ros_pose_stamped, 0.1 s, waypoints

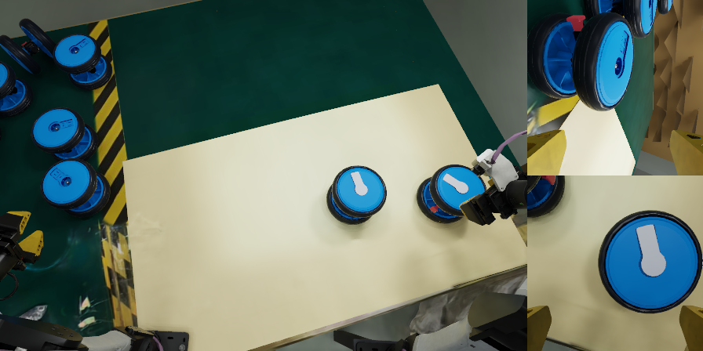R 365 -450 223, 29 20 -94, 63 -77 3, 85. L 254 574 175, 89 -16 -43, 43 -6 90, 68. Camera 109 26 956, 35 2 -93, 5 -100 0
right_pose: {position: {x: 0.3653, y: -0.4500, z: 0.2226}, orientation: {x: -0.926, y: -0.334, z: -0.171, w: 0.044}}
right_gripper: {position: 0.0853}
left_pose: {position: {x: 0.2543, y: 0.5736, z: 0.1753}, orientation: {x: 0.642, y: 0.550, z: 0.339, w: 0.411}}
left_gripper: {position: 0.0680}

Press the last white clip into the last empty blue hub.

right_pose: {position: {x: 0.3407, y: -0.4392, z: 0.2226}, orientation: {x: -0.926, y: -0.338, z: -0.156, w: 0.063}}
right_gripper: {position: 0.0944}
left_pose: {position: {x: 0.2539, y: 0.5733, z: 0.1745}, orientation: {x: 0.640, y: 0.551, z: 0.340, w: 0.414}}
left_gripper: {position: 0.0692}
